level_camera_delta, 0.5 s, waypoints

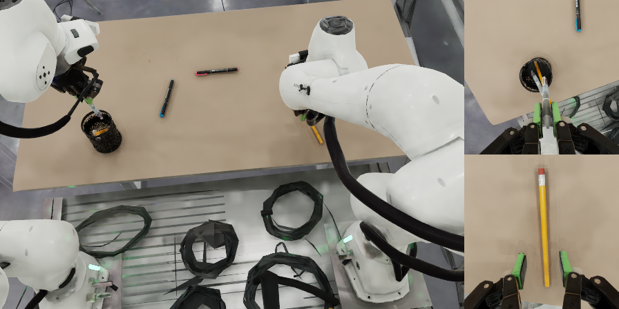R 201 957 608, 0 100 0, 94 0 34, 40. L -351 754 527, -1 99 14, 97 5 -24, 10. Camera 1001, -2 89 45, 100 2 0

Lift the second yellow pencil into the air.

R500523512500500500490 L499552508499499500490
